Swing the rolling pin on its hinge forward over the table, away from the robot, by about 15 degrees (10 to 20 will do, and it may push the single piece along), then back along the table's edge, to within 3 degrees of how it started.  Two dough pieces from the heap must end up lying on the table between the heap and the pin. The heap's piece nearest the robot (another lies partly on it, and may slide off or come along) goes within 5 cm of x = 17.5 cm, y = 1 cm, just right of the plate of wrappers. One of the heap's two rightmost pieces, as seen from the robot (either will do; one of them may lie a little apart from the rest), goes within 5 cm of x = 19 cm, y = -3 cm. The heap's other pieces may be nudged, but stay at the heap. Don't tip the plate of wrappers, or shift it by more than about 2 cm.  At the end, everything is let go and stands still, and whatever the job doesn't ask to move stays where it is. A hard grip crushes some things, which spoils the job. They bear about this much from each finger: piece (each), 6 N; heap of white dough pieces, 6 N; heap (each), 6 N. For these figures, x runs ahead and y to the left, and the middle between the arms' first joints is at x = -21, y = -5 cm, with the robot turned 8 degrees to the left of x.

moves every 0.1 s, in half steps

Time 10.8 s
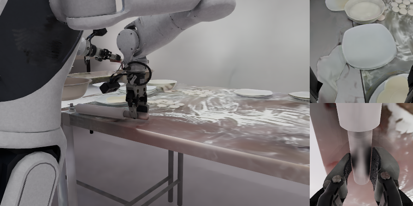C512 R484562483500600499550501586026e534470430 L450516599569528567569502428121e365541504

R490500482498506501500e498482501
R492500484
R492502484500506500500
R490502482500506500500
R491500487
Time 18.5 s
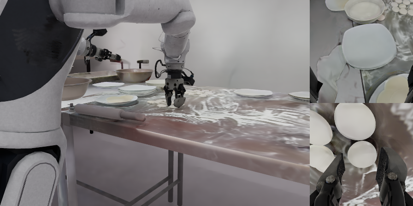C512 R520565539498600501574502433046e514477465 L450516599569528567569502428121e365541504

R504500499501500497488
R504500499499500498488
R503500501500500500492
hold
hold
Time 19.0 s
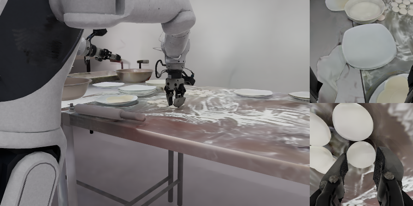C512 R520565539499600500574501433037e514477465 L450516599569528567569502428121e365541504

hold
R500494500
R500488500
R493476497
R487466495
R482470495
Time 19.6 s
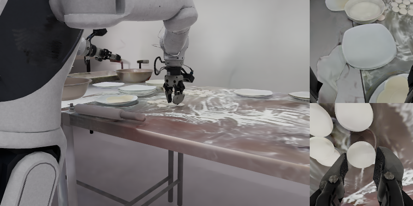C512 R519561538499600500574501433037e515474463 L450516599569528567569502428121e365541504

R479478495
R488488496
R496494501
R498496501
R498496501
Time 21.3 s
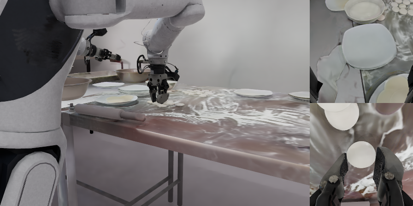C512 R501560531499600501575501434037e520471458 L450516599569528567569502428121e365541504

R442506474e497482499
R453504477500494500500
R458504478
R459504479e483464511
R472504483
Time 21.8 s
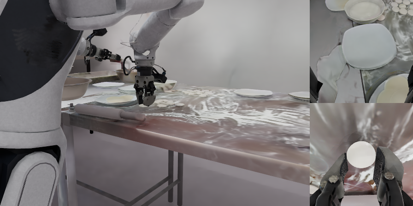C512 R489560526498600501576502435037e518465459 L450516599569528567569502428121e365541504

R479508487
R480512489
R484514491
R487512492e485484513
R489512491499498498500e483478514
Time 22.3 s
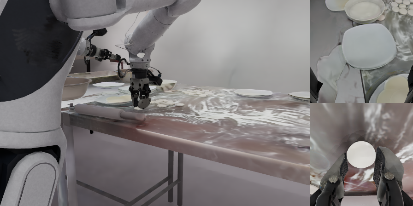C512 R484563524498600501577502436037e516463461 L450516599569528567569502428121e365541504

R497506495
R496508498
R492512496
R492510496e482478512
R495506496e481476511
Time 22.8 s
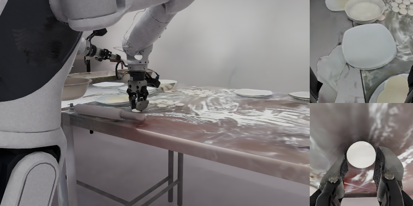C512 R483565523498600501577502436037e514460462 L450516599569528567569502428121e365541504

R507500500
hold
hold
hold
R499500498500498500512
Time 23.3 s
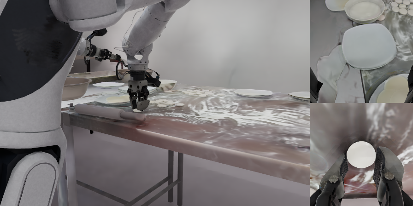C512 R483565523499600501577501436038e513458463 L450516599569528567569502428121e365541504

R499500498500498500512
R501490502500500500508e480470506
R502480503e474458508
R530470523501498497500
R545470535
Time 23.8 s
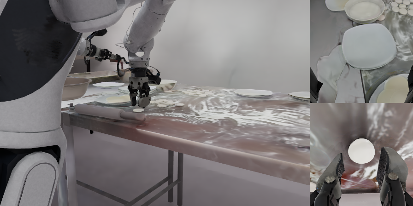C512 R484562524498600500578502437047e509453464 L450516599569528567569502428121e365541504

R558480550501498497500
R559490552e474502522
R555498549502498499500
R553498542
R542498534
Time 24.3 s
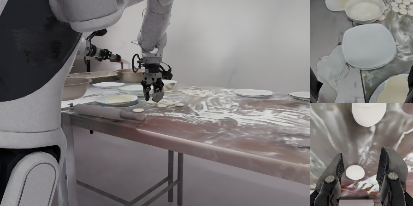C512 R497559535499600501579502439047e505454468 L450516599569528567569502428121e365541504

R535500530499498498500
R526500524
R522500519
R515500512
R514502510
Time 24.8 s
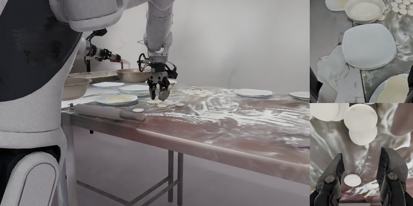C512 R503558541499600500580501440047e502458471 L450516599569528567569502428121e365541504

R511500509
R512500511
R512500511
R511500509
R509500506
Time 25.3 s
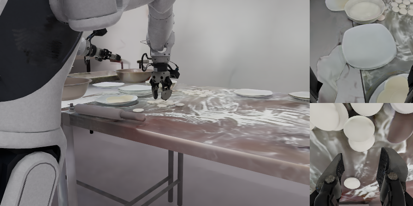C512 R506558543499600500580501440047e501460473 L450516599569528567569502428121e365541504

R505500504
hold
hold
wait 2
R503508501
R502516503
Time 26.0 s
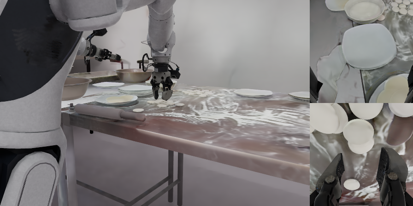C512 R507559544499600500580501440047e501461473 L450516599569528567569502428121e365541504

R503524505
R503526505
R503524501
R500520500
R501512502
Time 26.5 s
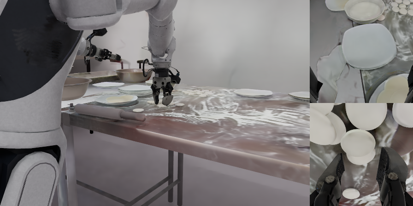C512 R507564544499600500580501440047e500465475 L450516599569528567569502428121e365541504

R501508502
R501504502500498500487
R501502502500498500487
R502502499500500500491
hold
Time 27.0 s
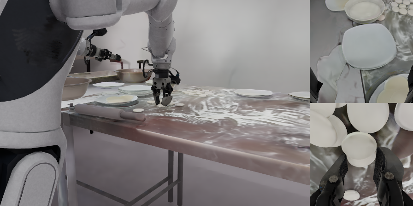C512 R507565545499600500581501441037e500466475 L450516599569528567569502428121e365541504

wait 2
R493500493
R485498486
R475492478
R471486479
R474484484
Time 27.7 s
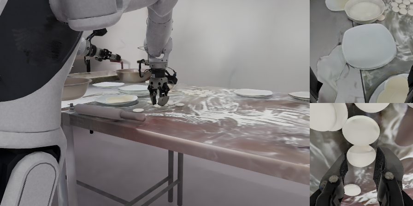C512 R503564541499600500580500441037e502462473 L450516599569528567569502428121e365541504

R480484489e514484485
R487490492e512492489
R480486492
R475480488
R481484494
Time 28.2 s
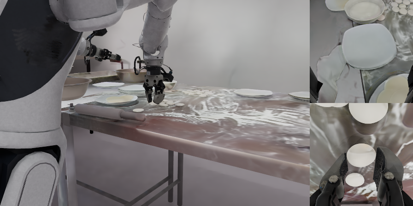C512 R498561538499600500580500441037e504458470 L450516599569528567569502428121e365541504

R494492499
hold
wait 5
R479500495
R461500488
R439502481
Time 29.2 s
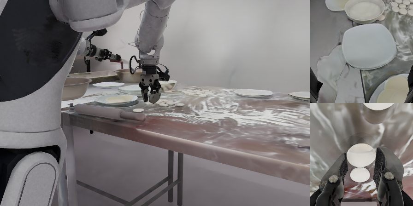C512 R493560536500600500580501440037e504456470 L450516599569528567569502428121e365541504

R430502480
R436502481
R439500481
R443500483
R444502485e475480510
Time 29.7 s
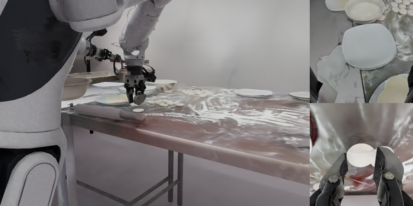C512 R478561532499600500580501440037e503455470 L450516599569528567569502428121e365541504

R456502489e469476511
R473506489
R480510492
R480512492
R481510494e472484509
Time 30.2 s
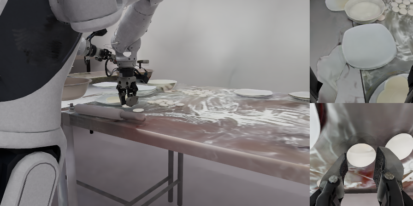C512 R472562530499600501580501440037e499453472 L450516599569528567569502428121e365541504

R484510494e466480511
R499504498
R499506498
R493510497
R491514497e483496507
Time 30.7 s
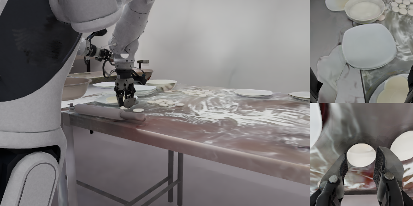C512 R469564529499600500580501440037e495451473 L450516599569528567569502428121e365541504

R492510496e483494507
hold
hold
hold
hold
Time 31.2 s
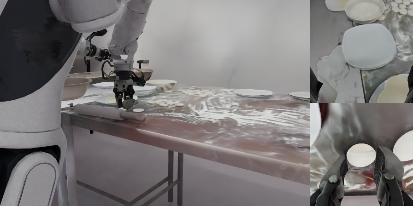C512 R469565529499600500580501440037e493450474 L450516599569528567569502428121e365541504

R500500500500500500513
R500498500500500500513
R503486498500500500510
R505474494
R529456475
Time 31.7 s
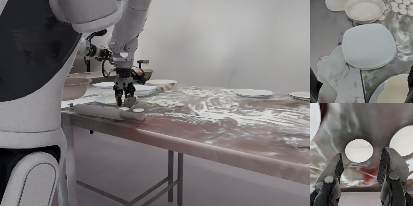C512 R470561527499600500580501441049e494447472 L450516599569528567569502428121e365541504

R552444455e525436452
R561450451e526438446
R558462453
R553468454
R536478468
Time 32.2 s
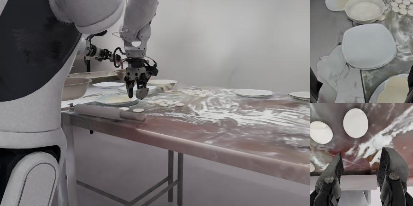C512 R483552516499600500580501441049e500435460 L450516599569528567569502428121e365541504

R537478470
R543474461
R555468456
R532480473
R529482475
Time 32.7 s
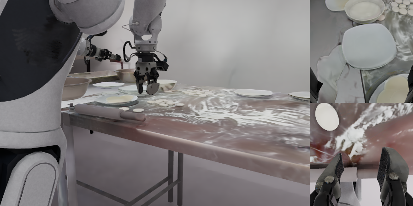C512 R492546508499600500580501441049e504430451 L450516599569528567569502428121e365541504

R532480469
R538478467
R531482474
R523484480e517496469
R515490487e516500477
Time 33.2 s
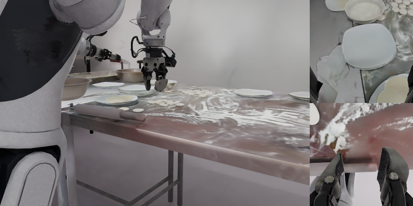C512 R499542502499600500580501440049e507427443 L450516599569528567569502428121e365541504

R509492489
R509492489
R512492489
R510494490
R510494490
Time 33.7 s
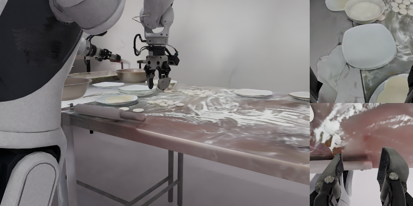C512 R502540500499600500580501440049e508426440 L450516599569528567569502428121e365541504

R510494490
R507494493
R504498495
hold
hold
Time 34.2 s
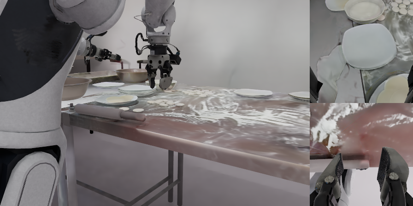C512 R503540499499600500580501440049e508425438 L450516599569528567569502428121e365541504

hold
hold
hold
hold
hold
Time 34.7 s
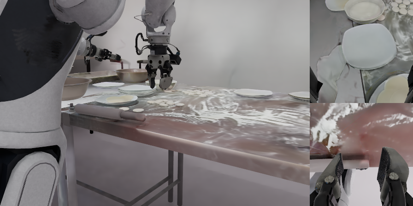C512 R503540498499600500580501440049e508425438 L450516599569528567569502428121e365541504

hold
hold
hold
hold
hold
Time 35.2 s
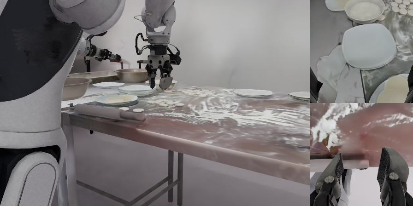C512 R503540498499600500580501440049e508425438 L450516599569528567569502428121e365541504

done
